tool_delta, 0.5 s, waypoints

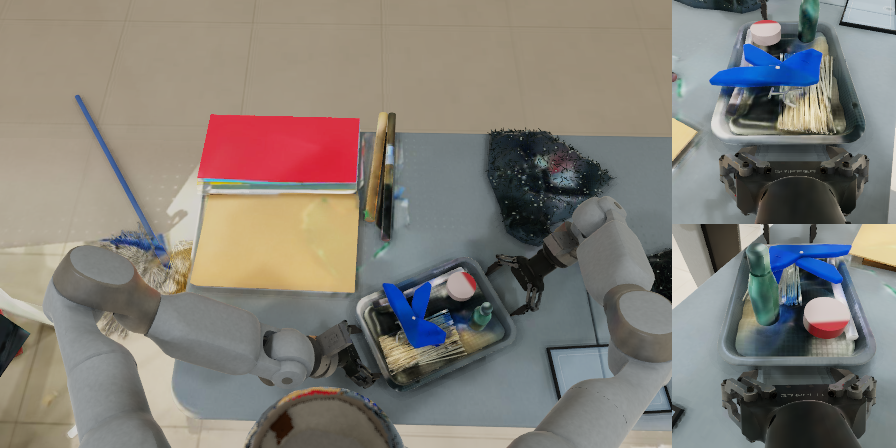R 357 1239 453, -58 77 -27, -42 0 91, 101. L 75 1236 328, 57 79 24, 40 0 -92, 101. Camera 1253, 0 89 46, 100 0 0

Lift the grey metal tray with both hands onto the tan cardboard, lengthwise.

R515500513500501500501 L514496512501503500501
